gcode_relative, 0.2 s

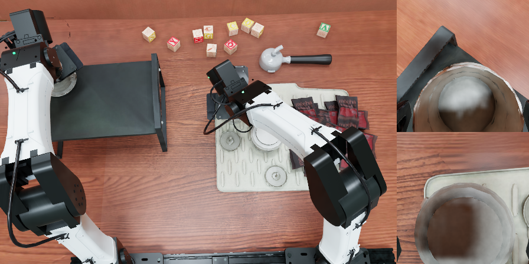R 407 -46 76, 41 -1 -91, -1 -100 1, 100. L 457 405 201, 41 34 -84, 63 -78 -1, 89. Camera 25 36 895, 35 2 -94, -3 -100 -3

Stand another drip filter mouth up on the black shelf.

T1 G91 G1 X2.3 Y-0.5 Z-5.5 A-0.1 B0.1 C0.0 S100.4
T2 G91 G1 X-0.1 Y-0.8 Z8.7 A0.0 B0.0 C0.0 S89.5
